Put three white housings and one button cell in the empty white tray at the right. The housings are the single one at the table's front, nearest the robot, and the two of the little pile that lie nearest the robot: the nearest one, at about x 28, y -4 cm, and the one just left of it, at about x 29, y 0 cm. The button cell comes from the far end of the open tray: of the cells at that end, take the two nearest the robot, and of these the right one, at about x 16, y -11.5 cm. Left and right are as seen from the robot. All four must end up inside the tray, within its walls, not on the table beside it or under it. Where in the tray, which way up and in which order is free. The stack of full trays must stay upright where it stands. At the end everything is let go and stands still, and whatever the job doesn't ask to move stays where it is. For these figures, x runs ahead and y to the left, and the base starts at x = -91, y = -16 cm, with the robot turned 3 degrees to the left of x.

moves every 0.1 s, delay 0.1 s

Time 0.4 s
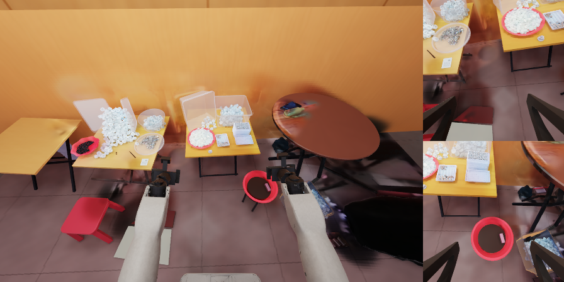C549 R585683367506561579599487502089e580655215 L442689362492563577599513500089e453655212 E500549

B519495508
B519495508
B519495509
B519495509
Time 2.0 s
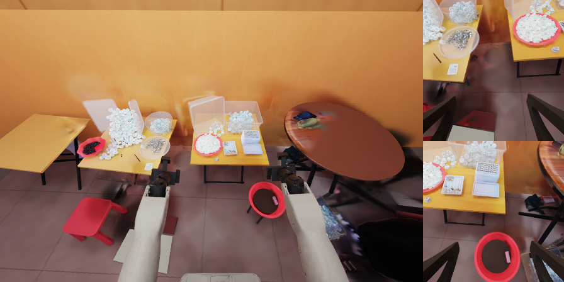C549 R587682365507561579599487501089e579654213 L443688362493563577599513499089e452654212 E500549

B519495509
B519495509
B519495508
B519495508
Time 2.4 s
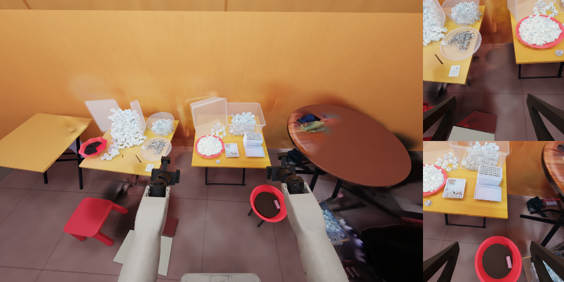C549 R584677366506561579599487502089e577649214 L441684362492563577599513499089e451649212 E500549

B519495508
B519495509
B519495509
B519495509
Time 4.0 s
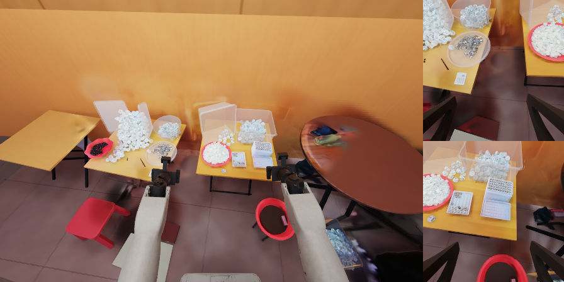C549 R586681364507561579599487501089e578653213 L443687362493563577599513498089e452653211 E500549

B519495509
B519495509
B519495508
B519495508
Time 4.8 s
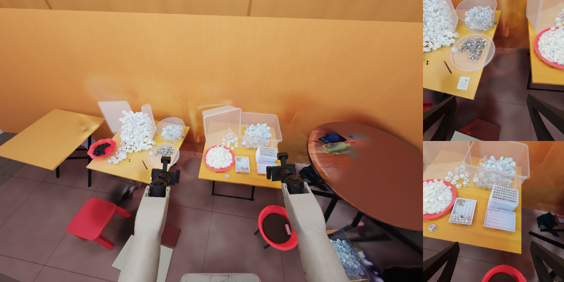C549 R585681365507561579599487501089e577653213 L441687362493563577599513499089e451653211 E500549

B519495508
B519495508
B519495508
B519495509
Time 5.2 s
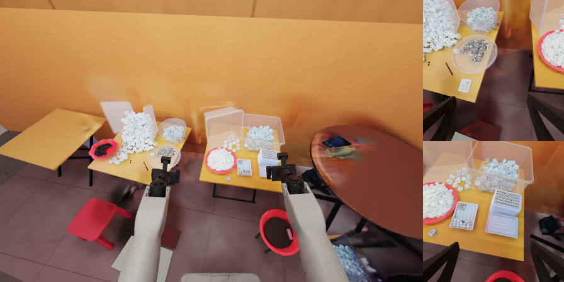C549 R585682364506561579599487502089e578654212 L442689360492563577599513499089e452654210 E500549

B519495509
B519495509
B520495509
B520495508
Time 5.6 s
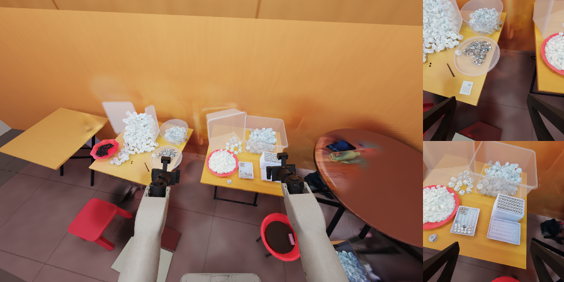C549 R586686368507561579599487501089e579657216 L442692364493563577599513499089e452658214 E500549

B520495508
B519496508
B519496508
B519496509
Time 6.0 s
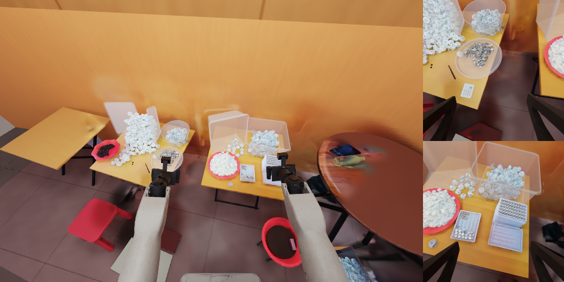C548 R585679370506561579599487502089e578651218 L442685366492563577599513499089e452651216 E500549

B519496509
B519497509
B519497508
B519497508
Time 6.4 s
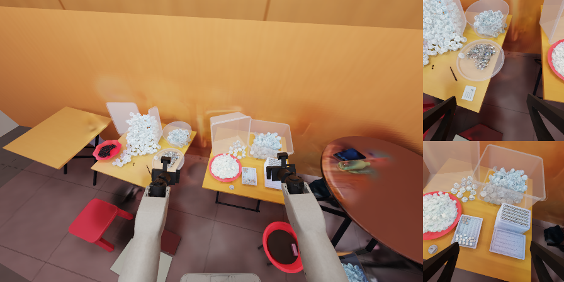C549 R588682366506561579599487502089e581654215 L445688363492563577599513499089e455654212 E500549

B520497508
B520497508
B520497509
B520497509
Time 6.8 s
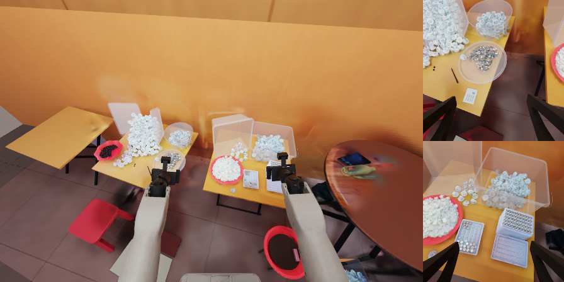C550 R585683363507561579599487501089e576655211 L441689361493563577599513498089e450655210 E500549

B519497509
B519497508
B519496508
B519496508
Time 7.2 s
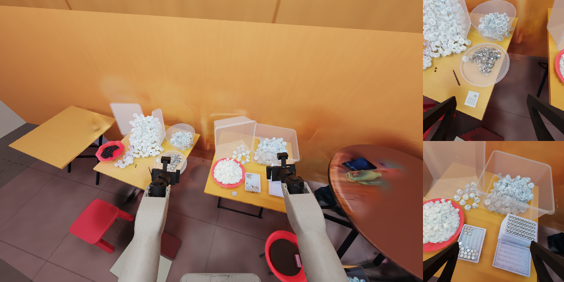C549 R587680365506561579599487502089e580652213 L443686361492563577599513499089e454652211 E500549

B520496508
B520497509
B520497509
B520497509
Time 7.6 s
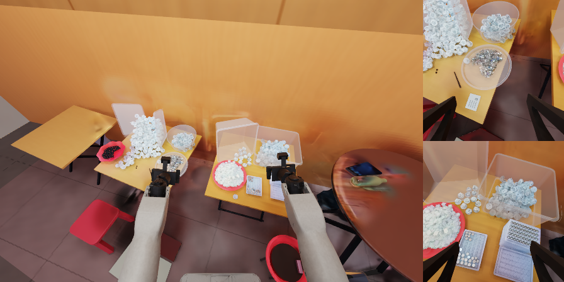C548 R585675363506561579599487502089e579647211 L442682359492563577599513500089e453647209 E500549

B519497508
B519497508
B519497508
B520497509
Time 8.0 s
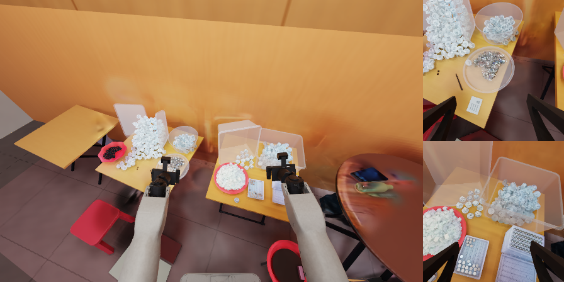C549 R585682364507561579599487501089e577654213 L441688361493563577599513499089e451654211 E500549

B520497509
B520497508
B520496508
B519496508
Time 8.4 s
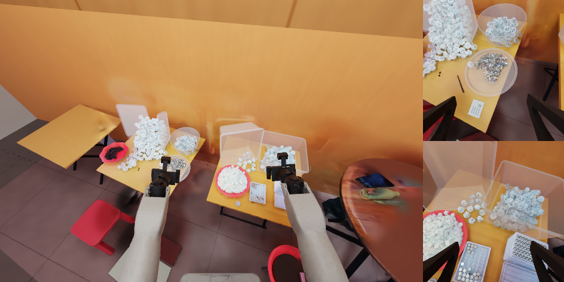C549 R583681367506561579599487502089e577653216 L440688363492563577599513500089e450654213 E500549

B519496509
B519497509
B520497509
B520497508
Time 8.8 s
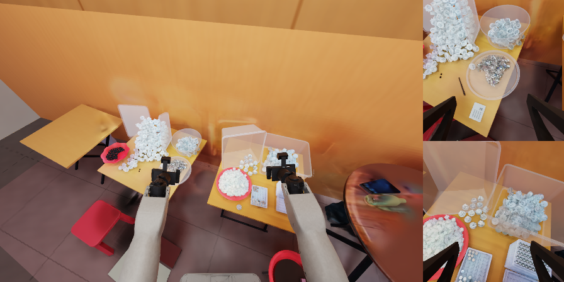C549 R582685365507561579599487501089e575657213 L439692362493563577599513499089e449657212 E500549

B520497508
B520497508
B519497508
B519497509
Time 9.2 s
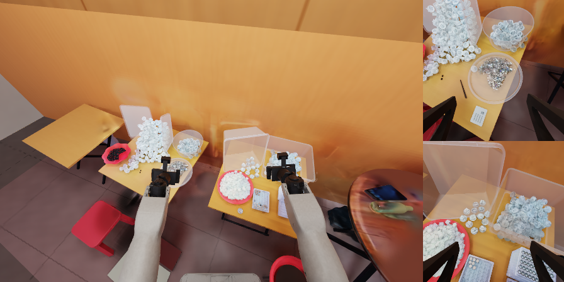C549 R585686364507561579599487501089e578658213 L442692361493563577599513499089e451658211 E500549

B519496509
B520496509
B520496509
B520497508
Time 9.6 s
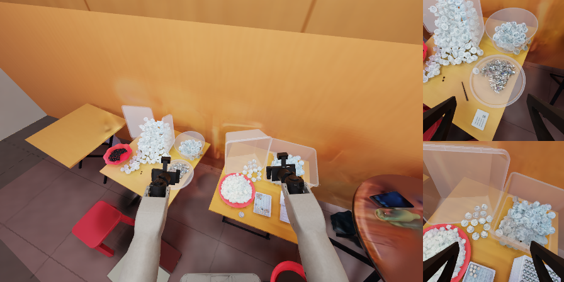C549 R589678365506561579599487502089e582650213 L445684361492563577599513499089e455650210 E500549

B520497508
B520497508
B519497508
B519496508
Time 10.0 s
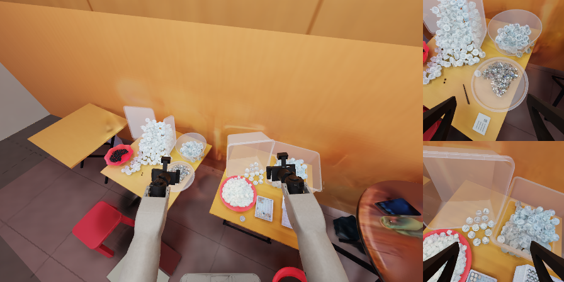C549 R588681366506561579599487502089e582653214 L444688361492563577599513500089e455653211 E500549

B519496509
B520496509
B520497509
B520497509
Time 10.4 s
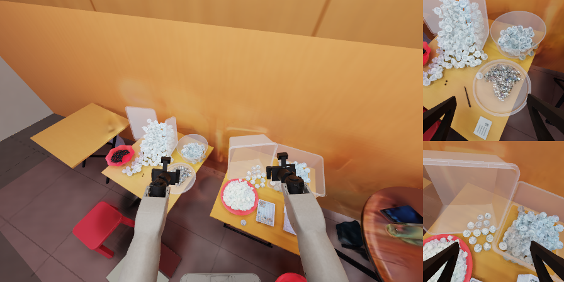C548 R583682362507561579599487501089e574654211 L439689360493563577599513498089e448654210 E500549

B520497508
B519497508
B519496508
B519496508
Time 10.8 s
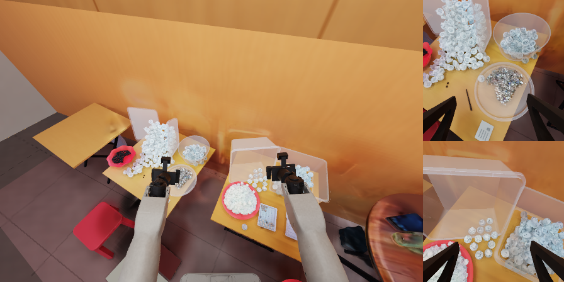C549 R583681363507561579599487501089e576653211 L440687359493563577599513499089e449653209 E500549

B520496508
B520496509
B520497509
B520497509
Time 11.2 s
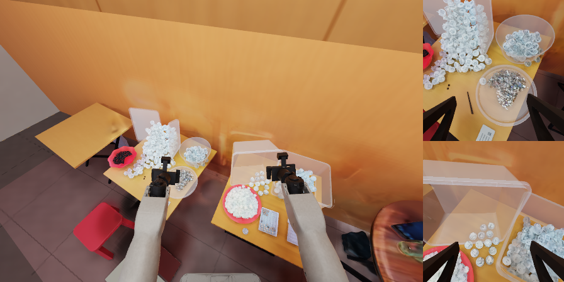C549 R587678368505561579599487503089e582649216 L444684362491563577599513501089e456650212 E500549

B520497508
B515498506
B510498503
B505499501
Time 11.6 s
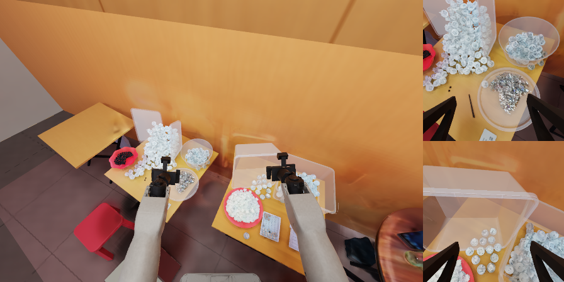C549 R586676365506561579599487502089e580648213 L443683361492563577599513500089e454648210 E500549

hold
hold
hold
R497510495496500501460
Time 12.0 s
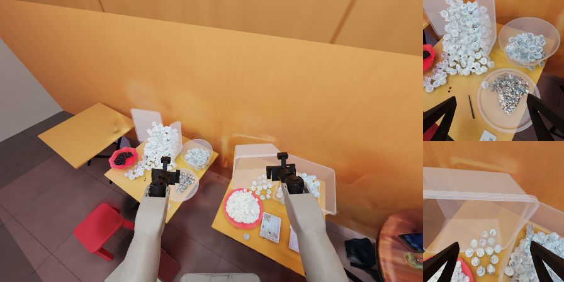C549 R587676365506561579599487502089e580648213 L443683360492563577599513500089e454648210 E500549

R493519490493501502460
R489527485489501504460
R485532483486501505481
R488524487489501504500
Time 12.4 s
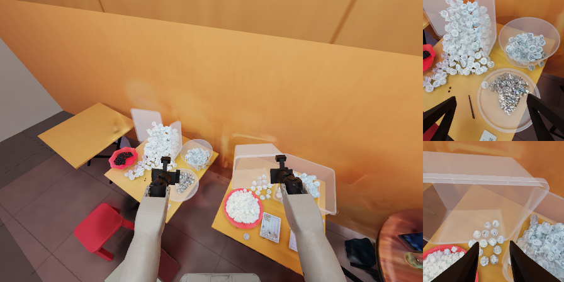C549 R584685359505571570600491502033e578648213 L443683360492563577599513500089e454648210 E500549

R488522489488502504500
R487526487485502505500
R486527487485505506500
R488528486484507505500
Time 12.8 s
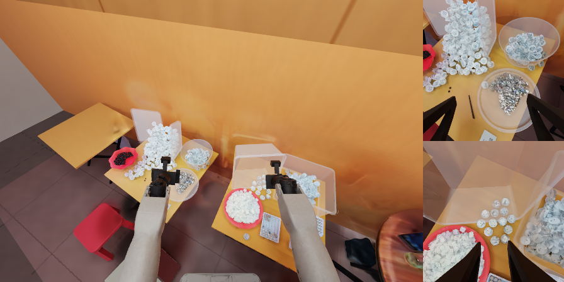C549 R577695355501582557600499499033e579648215 L443683360492563577599513500089e454648210 E500549

R496533482483512504500e569488519
R504538479480517503500e540492519
R498546476479520503500e508497517
R490550476480521504500e481501515
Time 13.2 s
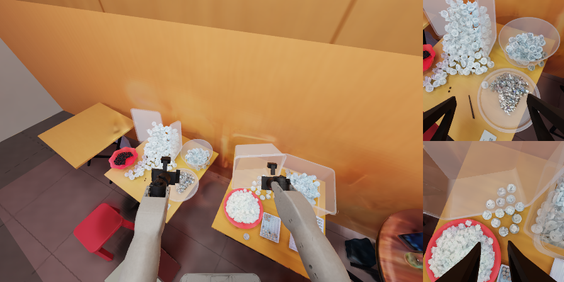C549 R578703351506589545599501485033e586647220 L443683360492563577599513500089e454648210 E500549

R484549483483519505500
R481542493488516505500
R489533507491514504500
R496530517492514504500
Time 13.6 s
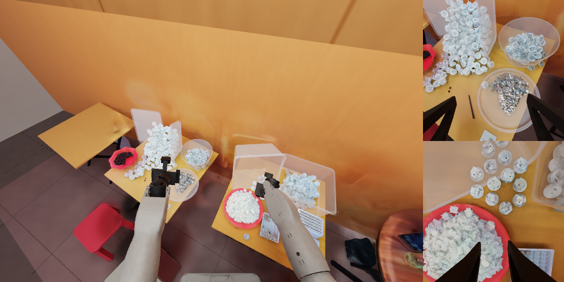C549 R573723345509597522592500461033e576647227 L443683360492563577599513500089e454648210 E500549

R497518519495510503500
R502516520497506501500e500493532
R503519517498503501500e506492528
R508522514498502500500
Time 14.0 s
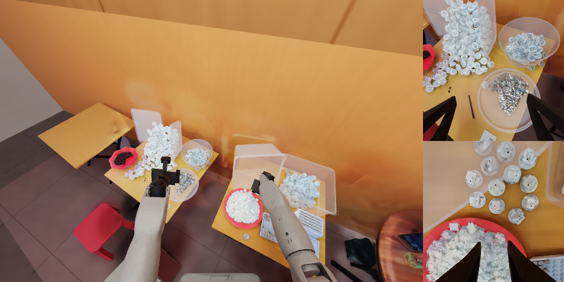C549 R571731352507598516588501453033e571645239 L443683360492563577599513500089e454648210 E500549

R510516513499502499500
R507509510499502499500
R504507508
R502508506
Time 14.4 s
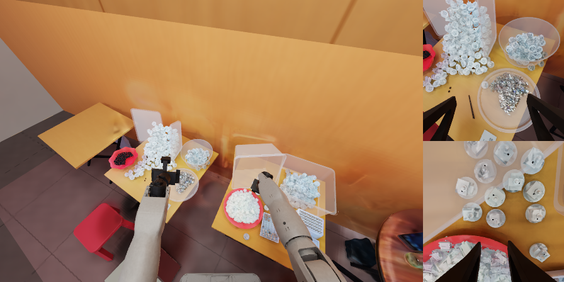C549 R575737355508599514586500450033e572643247 L443683360492563577599513500089e454648210 E500549

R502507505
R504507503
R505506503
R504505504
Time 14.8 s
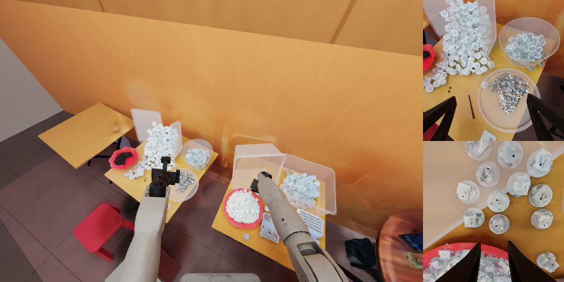C549 R575740356508599514586500450033e572642250 L443683360492563577599513500089e454648210 E500549

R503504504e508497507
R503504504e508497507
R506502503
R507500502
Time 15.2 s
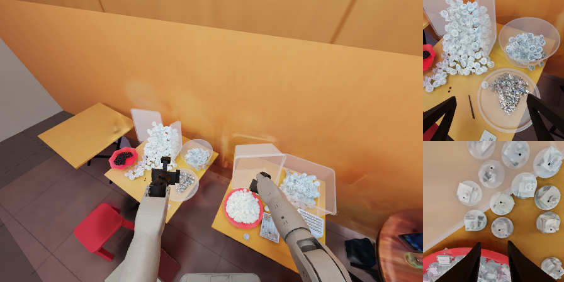C549 R575742357508599514587500450033e574641252 L443683360492563577599513500089e454648210 E500549

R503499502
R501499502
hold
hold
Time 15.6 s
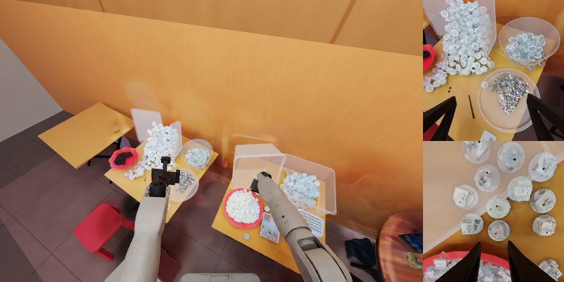C549 R575742358508599514587500450033e574640252 L443683360492563577599513500089e454648210 E500549

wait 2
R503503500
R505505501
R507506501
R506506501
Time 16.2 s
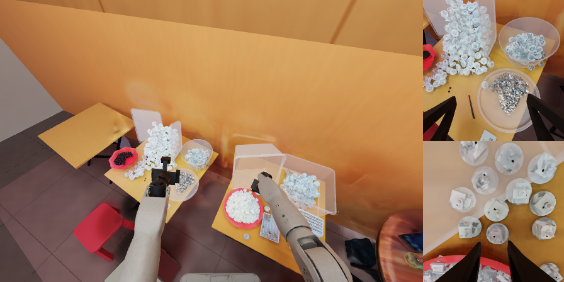C549 R577743358508599514586500450033e575640254 L443683360492563577599513500089e454648210 E500549

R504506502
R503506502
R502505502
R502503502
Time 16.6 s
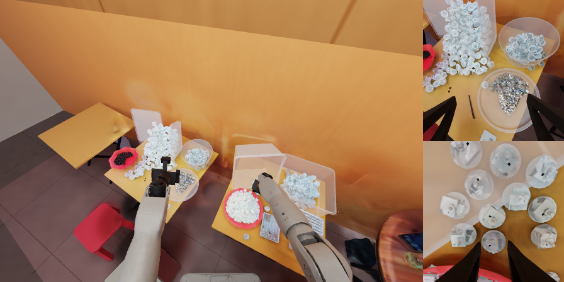C549 R578746359508599514586500450033e575639256 L443683360492563577599513500089e454648210 E500549

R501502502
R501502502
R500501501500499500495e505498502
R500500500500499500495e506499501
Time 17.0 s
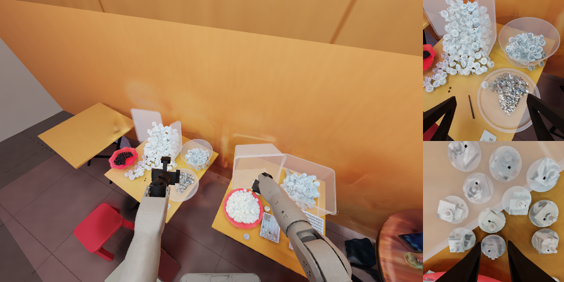C549 R578747359509599515587500451032e575638258 L443683360492563577599513500089e454648210 E500549

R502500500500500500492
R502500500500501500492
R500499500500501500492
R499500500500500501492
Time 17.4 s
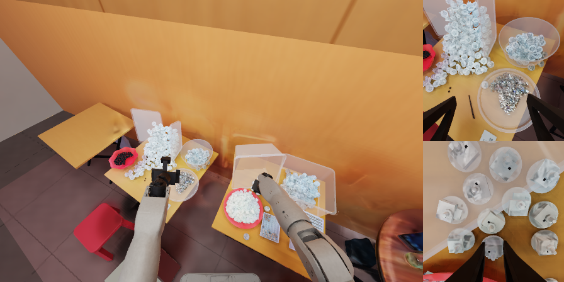C549 R579747359509599515587500450020e576638258 L443683360492563577599513500089e454648210 E500549

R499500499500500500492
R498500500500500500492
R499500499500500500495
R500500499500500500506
